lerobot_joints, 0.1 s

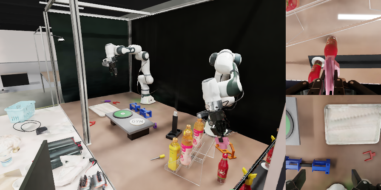R joints 8 -1 1 -93 -1 83 6, 502 -445 448, -15 -4 -99, 4 -100 3, 87. L joints 6 -6 20 -132 30 133 95, 453 826 257, 1 38 -93, -100 -4 -3, 17. Camera 1284 1222 755, -56 -78 -28, -82 58 0
{"right_j1.pos": 8.4, "right_j2.pos": -1.1, "right_j3.pos": 1.0, "right_j4.pos": -92.6, "right_j5.pos": -1.2, "right_j6.pos": 83.2, "right_j7.pos": 5.7, "right_grip.pos": 100, "left_j1.pos": 5.9, "left_j2.pos": -6.5, "left_j3.pos": 19.7, "left_j4.pos": -132.2, "left_j5.pos": 29.7, "left_j6.pos": 133.4, "left_j7.pos": 94.8, "left_grip.pos": 19}

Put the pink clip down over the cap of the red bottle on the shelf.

{"right_j1.pos": 8.4, "right_j2.pos": -1.1, "right_j3.pos": 1.0, "right_j4.pos": -92.6, "right_j5.pos": -1.2, "right_j6.pos": 83.2, "right_j7.pos": 5.7, "right_grip.pos": 100, "left_j1.pos": 6.0, "left_j2.pos": -3.4, "left_j3.pos": 20.2, "left_j4.pos": -130.8, "left_j5.pos": 28.8, "left_j6.pos": 135.6, "left_j7.pos": 97.7, "left_grip.pos": 0}
